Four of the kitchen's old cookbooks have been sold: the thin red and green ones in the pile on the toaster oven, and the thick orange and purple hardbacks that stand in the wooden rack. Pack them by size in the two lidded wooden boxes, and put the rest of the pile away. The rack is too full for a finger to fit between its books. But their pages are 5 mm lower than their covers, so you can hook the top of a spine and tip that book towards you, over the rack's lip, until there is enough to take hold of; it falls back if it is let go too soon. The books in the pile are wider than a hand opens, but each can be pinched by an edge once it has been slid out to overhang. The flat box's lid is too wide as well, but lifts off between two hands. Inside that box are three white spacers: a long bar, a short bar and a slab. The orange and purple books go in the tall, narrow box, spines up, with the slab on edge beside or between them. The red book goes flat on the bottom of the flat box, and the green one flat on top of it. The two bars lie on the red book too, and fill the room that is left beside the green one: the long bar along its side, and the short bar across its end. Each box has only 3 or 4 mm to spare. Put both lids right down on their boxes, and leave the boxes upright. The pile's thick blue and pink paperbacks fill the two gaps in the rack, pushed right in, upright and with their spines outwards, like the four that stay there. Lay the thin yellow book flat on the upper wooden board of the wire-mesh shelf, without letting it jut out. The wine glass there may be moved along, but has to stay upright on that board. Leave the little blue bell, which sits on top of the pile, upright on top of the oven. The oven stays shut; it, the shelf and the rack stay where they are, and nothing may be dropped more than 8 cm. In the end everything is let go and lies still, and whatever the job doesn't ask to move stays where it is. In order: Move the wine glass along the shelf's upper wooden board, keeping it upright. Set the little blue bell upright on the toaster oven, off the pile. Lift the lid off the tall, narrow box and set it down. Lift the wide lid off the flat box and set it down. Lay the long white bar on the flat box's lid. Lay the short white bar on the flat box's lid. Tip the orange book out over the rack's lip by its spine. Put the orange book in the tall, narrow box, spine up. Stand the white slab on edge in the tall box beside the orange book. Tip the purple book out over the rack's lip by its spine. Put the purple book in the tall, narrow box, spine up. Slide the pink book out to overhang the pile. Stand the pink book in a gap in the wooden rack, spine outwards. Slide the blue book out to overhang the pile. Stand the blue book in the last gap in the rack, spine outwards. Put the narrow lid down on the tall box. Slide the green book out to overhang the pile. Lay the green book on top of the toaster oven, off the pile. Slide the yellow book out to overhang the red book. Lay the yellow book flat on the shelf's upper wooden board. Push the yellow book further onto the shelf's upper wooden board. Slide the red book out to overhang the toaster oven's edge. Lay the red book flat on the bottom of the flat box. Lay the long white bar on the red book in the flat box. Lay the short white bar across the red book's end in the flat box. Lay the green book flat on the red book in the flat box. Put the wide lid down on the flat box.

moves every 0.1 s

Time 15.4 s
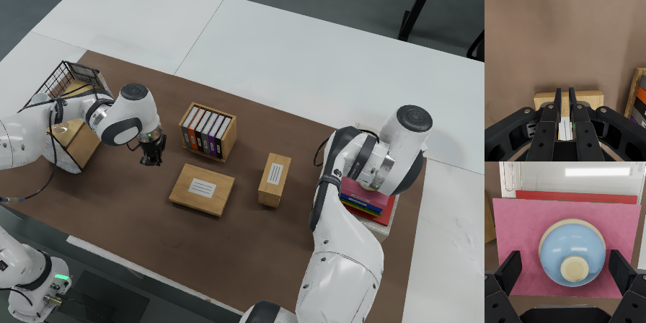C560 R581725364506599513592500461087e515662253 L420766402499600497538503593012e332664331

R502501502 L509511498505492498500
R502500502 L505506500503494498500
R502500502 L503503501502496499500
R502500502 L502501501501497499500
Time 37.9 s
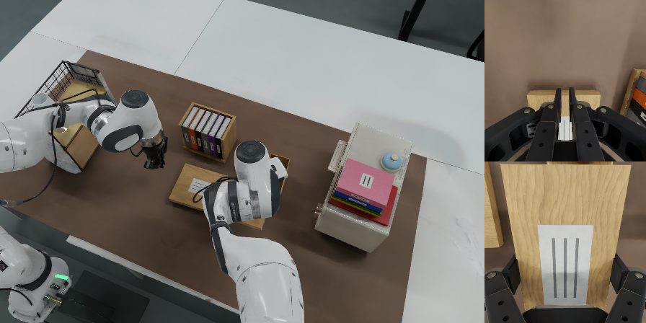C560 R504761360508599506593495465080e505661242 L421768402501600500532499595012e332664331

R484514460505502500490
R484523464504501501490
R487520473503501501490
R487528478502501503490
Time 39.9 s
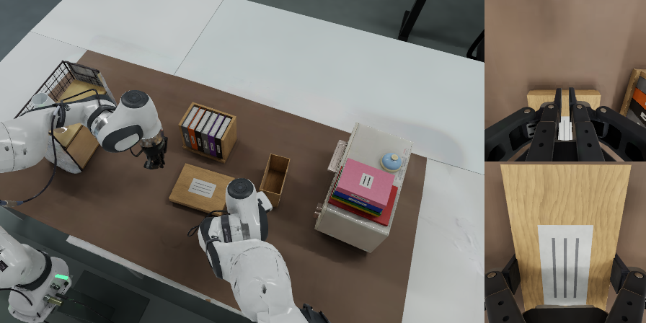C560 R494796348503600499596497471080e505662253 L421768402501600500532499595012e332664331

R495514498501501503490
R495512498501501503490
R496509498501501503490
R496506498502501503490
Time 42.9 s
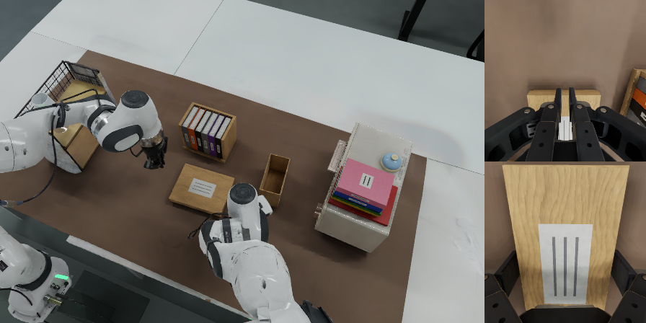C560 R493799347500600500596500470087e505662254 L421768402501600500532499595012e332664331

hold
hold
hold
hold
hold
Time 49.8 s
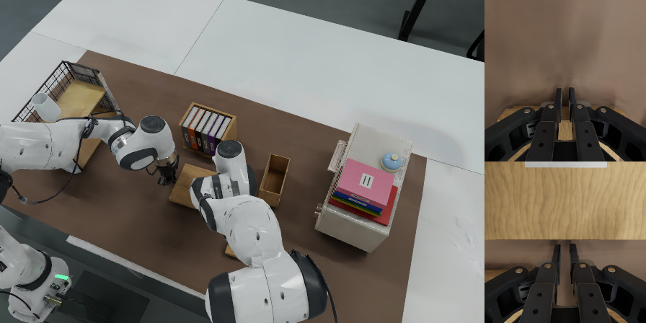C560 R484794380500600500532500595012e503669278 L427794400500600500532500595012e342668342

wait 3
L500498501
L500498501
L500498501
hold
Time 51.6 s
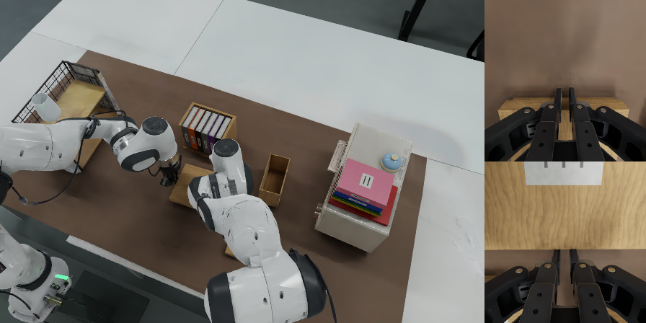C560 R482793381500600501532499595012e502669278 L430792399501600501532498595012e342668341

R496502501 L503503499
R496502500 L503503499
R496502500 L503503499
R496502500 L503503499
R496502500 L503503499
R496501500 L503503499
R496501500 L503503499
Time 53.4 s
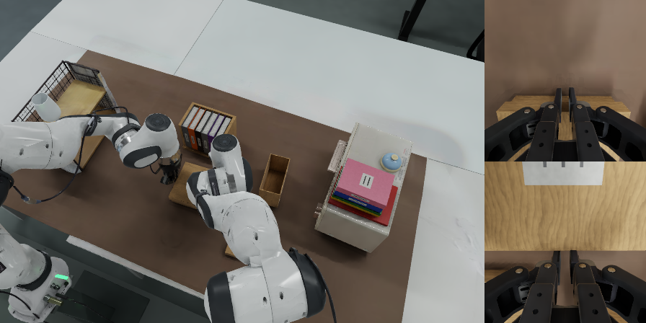C560 R482791381501600498532501595012e502669278 L430790399498600500532501595012e343669342

R488463481 L495462479
R481471468 L488470466500499497500
R475479458 L483478455500499496500
R477486461 L484486458499499496500
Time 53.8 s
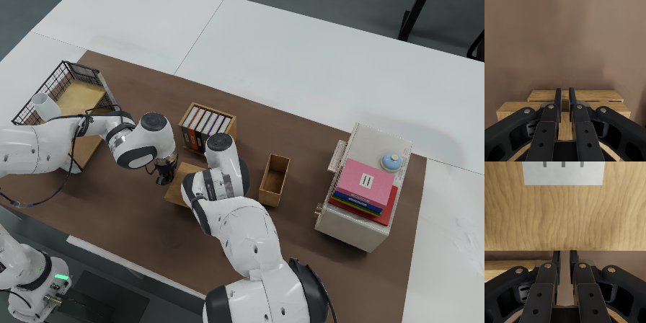C560 R479784375502600498532501595012e502666271 L427783394497600501532501595012e338666336

R474489457502499502500 L482489454500499496500
R473490455503500502500 L482490452500499495500
R477490461503500503500 L485492458500499495500
R476490458504500503500 L484492455500499494500
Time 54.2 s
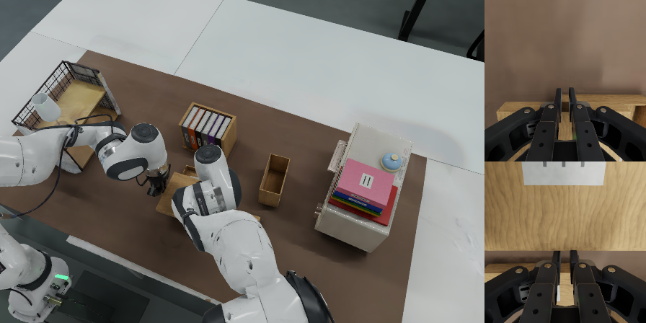C560 R474784365504600496532502595012e502664264 L421783384495600500532502595012e333664328

R474490457504500504500 L483492454501499494500
R477490463504500504500 L486492460501499494500
R475491460505500504500 L484492457501499494500
R474491458505500504500 L483491455501498494500
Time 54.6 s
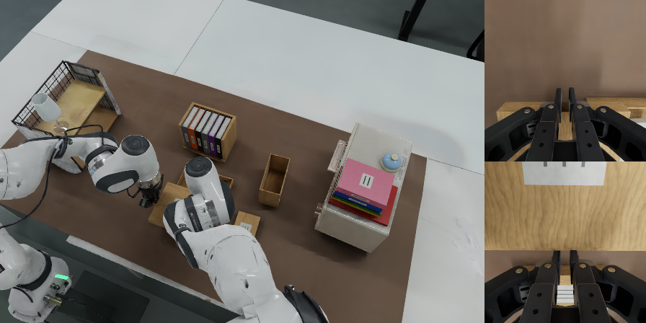C560 R469783355504600496532503595012e501662257 L416783373495600499533502594012e327662321

R477491464505500505500 L486492460501498494500
R476493464505500505500 L485494460502498494500
R476495464505500505500 L485496460502499494500
R480501471505500505500 L489502467501499493500
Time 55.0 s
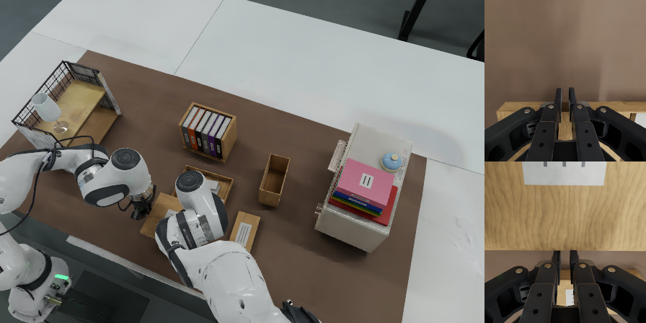C560 R464784346504600496532503595012e501661251 L411783364495600499532502595012e322662314

R483507479505500504500 L492508475501499493500
R488512488505501504500 L498514485501498493500
R491516495505501504500 L501518490501498494500
R494517498504501504500 L502519493500498494500
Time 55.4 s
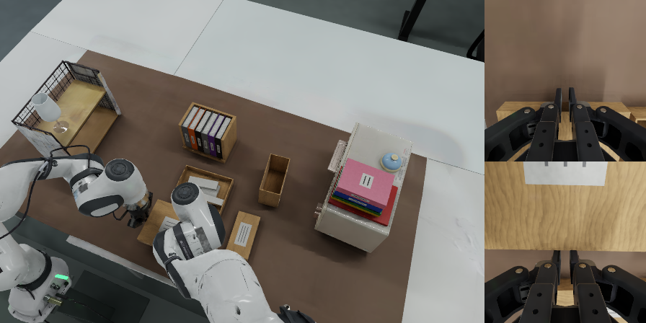C560 R461788340504600498532501595012e501661249 L409787360496600501533500594012e320662311

R494517500503500504500 L503519494500498495500
R495516501503500504500 L503518495499498496500
R495512502503500504500 L503513496499499496500
R495510502503500503500 L504510497499499496500
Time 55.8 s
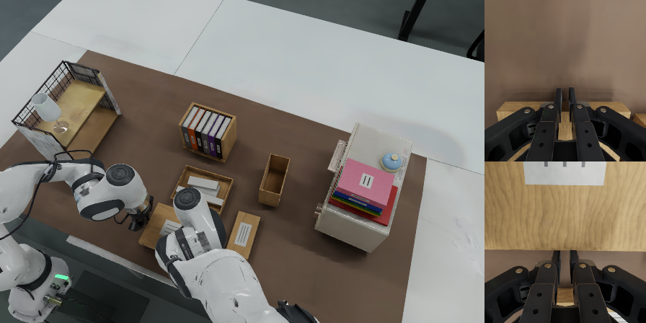C560 R461792340503600498532501595012e501662251 L409792359497600501533500595012e321662313

R495508502503500503500 L504508498500499496500
R495508503503500503500 L504508499500499496500
R495509504503500503500 L504509499500499496500
R495510504503500503500 L504510499500499496500
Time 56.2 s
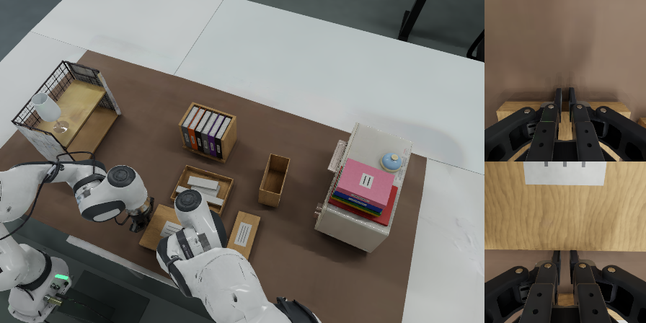C560 R461795339502600498532502595012e500662252 L409795358497600500533501595012e323662314

R495507504503500503500 L504508500500499496500
R496504505503500502500 L504505500501499496500
R496501505503500502500 L504501501501499496500
R496499505504500502500 L504499501501499496500
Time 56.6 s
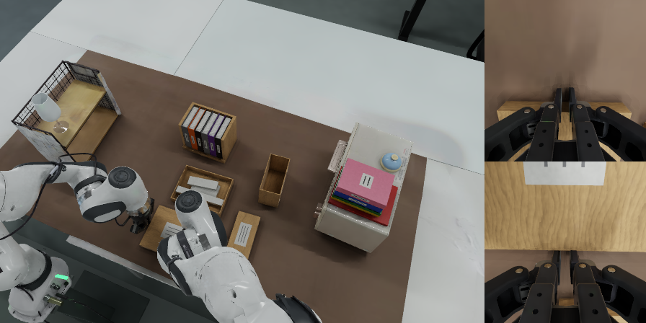C560 R461797339502600497532502595012e500662254 L409797358497600499533502595012e324662316

R496499505504500502500 L504499501501499496500
R496499505504500502500 L504499501501499496500
R496499505503500502500 L504499501501499496500
R496499505503499502500 L504499501501499496500
R496499505503499502500 L504499501501499496500
R496499505503499502500 L504499501501499496500
R496499505503499502500 L504499501501499496500
R496499505503499502500 L504499501501499496500
R496499505503499502500 L504499501501499496500
R496499505503499502500 L504499501501499496500
R501499503503499502500 L499499502501499496500
R506499502503499502500 L494498504501499496500
R511495500503499502500 L490495505501499496500
R515492499503499502500 L486491507501499496500
R516478498503499502500 L485478507501499496500
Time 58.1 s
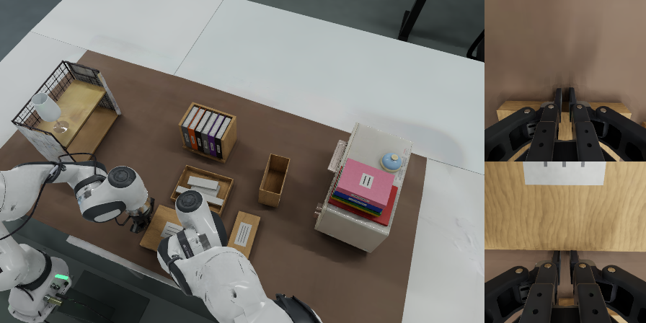C560 R461797339502600497533502594012e500662254 L409796358498600499532501595012e324662316

R516465497503499502500 L483466506501499497500
R520453500504497502500 L487457506500500497500
R525444501503495500500 L492452506498502498500
R534448507504490499515 L505462511495504498515
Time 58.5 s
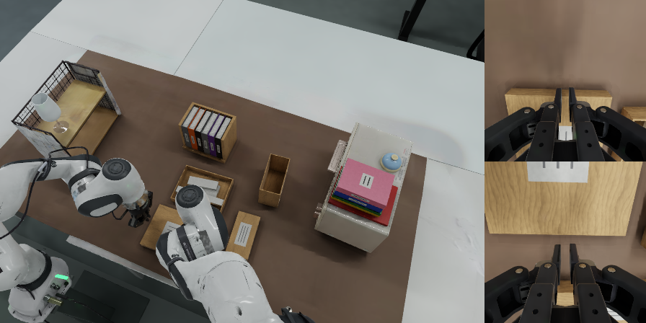C560 R463786342502600500530499595012e502661247 L410786361500600501531499595012e319662312

R542456513505486498515 L516474515492505498515
R542469513504486497514 L518487515491504499515
R547477516504485496514 L524499518490504500513
R548480517504485495513 L529506520490504500511
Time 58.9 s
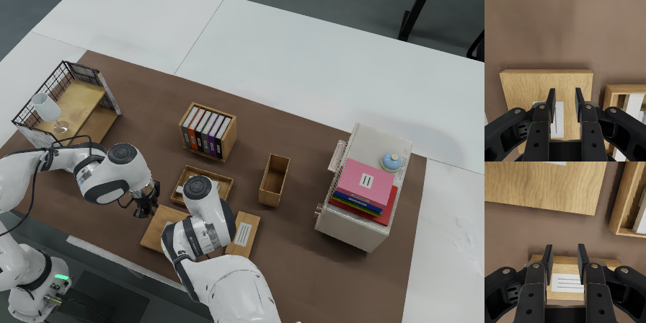C560 R470777348503600505518494598034e504661242 L418779365502600497534502594032e322662315

R549480519504484494511 L532508522490504500511
R551478520505483494510 L535508524492503501505
R551477520505483494510 L535507525494503501505
R550477519505483494509 L534505525497502501505
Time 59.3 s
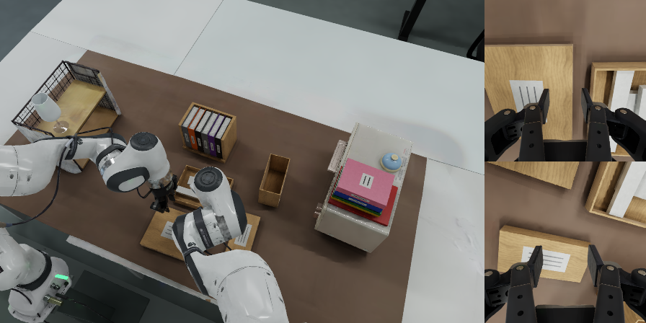C560 R480773355506599510502490599049e505661243 L431781370504599490536508593042e333664327

R550476520506483494506 L533505527501501502500
R549476520506482494506 L532504528503499503500
R548477519506483495505 L532504526505498503500
R549477519506482495500 L533503525506498503500
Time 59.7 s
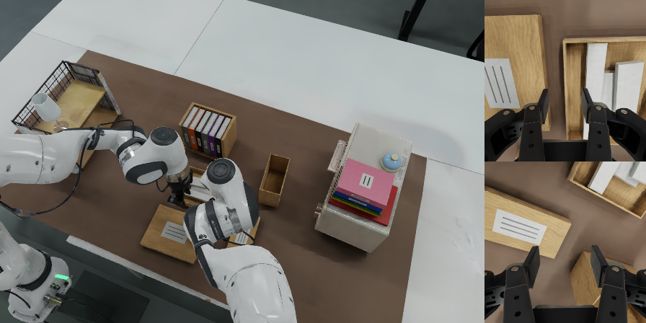C560 R488768362509599515487487598055e506661243 L442782376504600493535505594043e341667335

R549477520507482494500 L535504524506498503500
R548478519507483494500 L534504524506497503500
R549477520507482494500 L521503518504498503500
R548478519506482494500 L508501514503499503500
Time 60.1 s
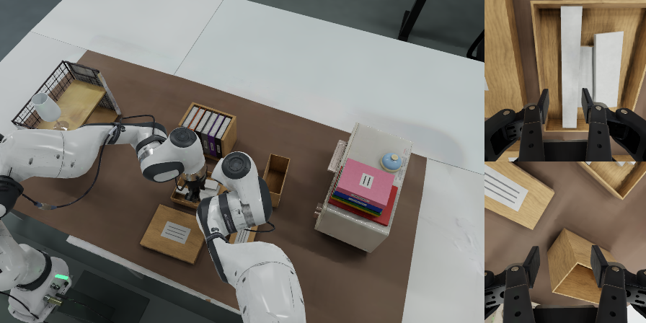C560 R499761371510597523469481593055e508661243 L456784381503600499532500595043e350672342

R546479518506483494500 L496500511502500503500
R537485511504488495500 L490497509502500503500
R533488509504489496500 L487495508502500503500
R530490508503490496500 L487495508502500503500
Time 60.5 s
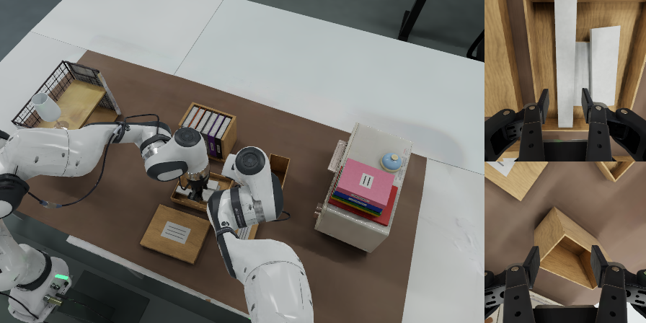C560 R506757376510596528458479588055e509661243 L456785382502600499532500595043e352673343

R530491508503491496500 L488495506
R529492507503492496500 L491496503
R527494506502493497500 L493496500
R526496505502493497500 L495497499
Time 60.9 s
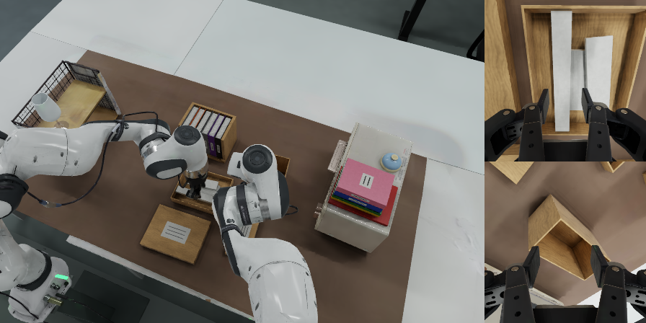C560 R510754378510595530452478585055e510661243 L455784384501600500532500595043e351672343

R525497505502494497500 L496499498
R523497505502494497500 L496501498
R523497505502495497500 L497502499
R521498504501495497500 L498502499
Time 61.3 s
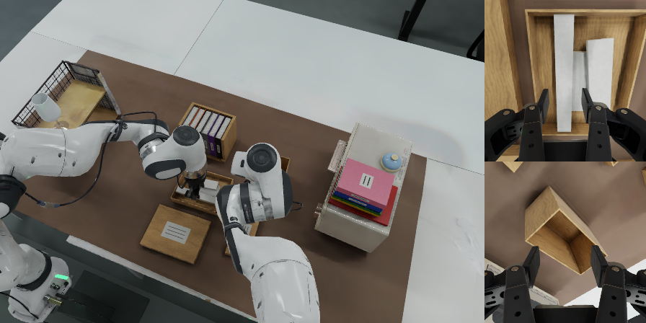C560 R512753380510594532448478582055e510661244 L454783383500600500532500595043e351672342

R520499502501496498500
R518500501501497498500
R517501499
R516501499 L502500501
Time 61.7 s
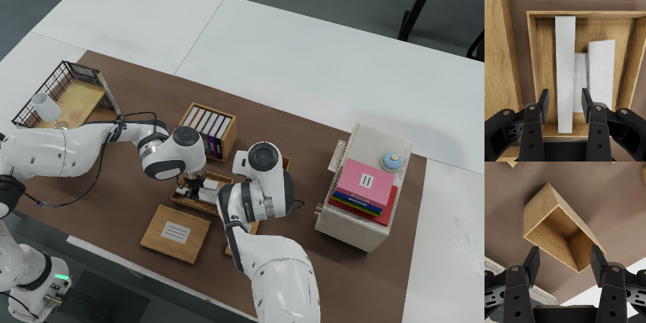C560 R513753381510594532447478582055e510661244 L453784383500600500532500595043e351672342

R516501498 L502500501
R515501498 L502500501
R510501497
R505502497
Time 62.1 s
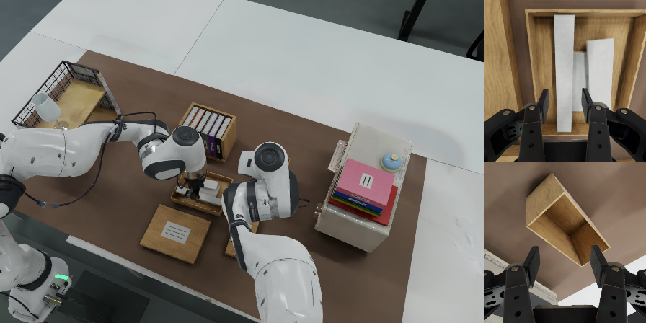C560 R517753381511594533445478581055e510661244 L454784383501600501532499595043e351672342

R500502497
R498501497
R498499497
R498498498
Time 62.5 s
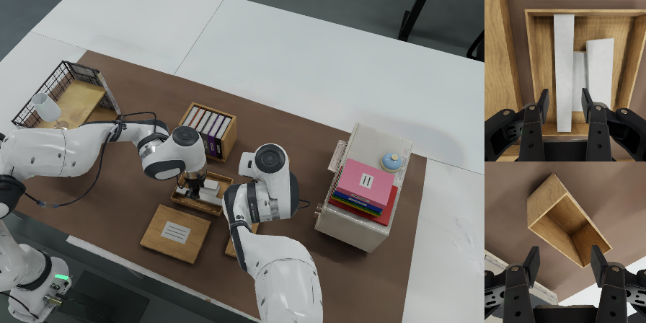C560 R517753381511594533445478581055e510661244 L454784383501600501532499595043e351672342

R498498498
R498498498
R499498498
R499498498
R499498498
R499498498
R500498498 L500507500
R500498498 L500513500
R500499498 L500517500
L501515500
